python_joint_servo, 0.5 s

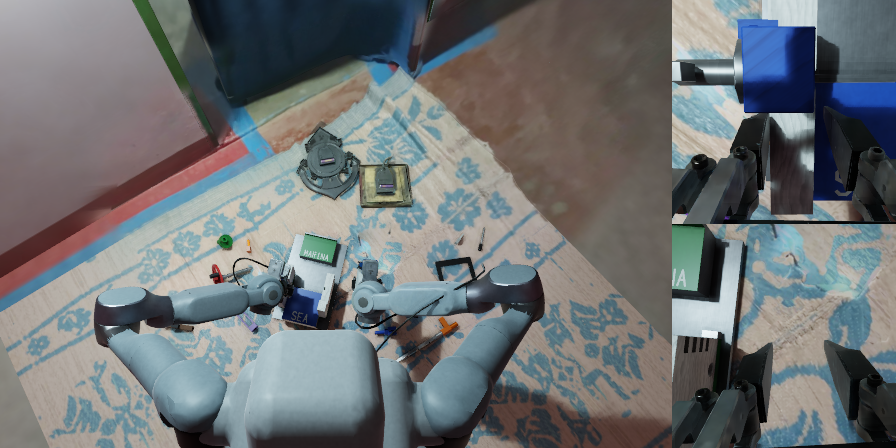R joints -4 51 -81 110 117 11 65, 368 -115 170, 39 -3 -92, -8 -100 0, 36. L joints 13 -43 72 -103 -107 19 -49, 354 154 113, 25 -6 -97, -24 -97 0, 34. Camera 48 -24 1555, 35 0 -94, 0 -100 0
right.servo_j([-0.070, 0.885, -1.409, 1.927, 2.049, 0.185, 1.139])
right.gripper.move(0.036)
left.servo_j([0.226, -0.744, 1.256, -1.789, -1.867, 0.329, -0.863])
left.gripper.move(0.034)

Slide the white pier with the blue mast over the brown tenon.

left.servo_j([0.217, -0.730, 1.250, -1.821, -1.887, 0.338, -0.876])
left.gripper.move(0.037)
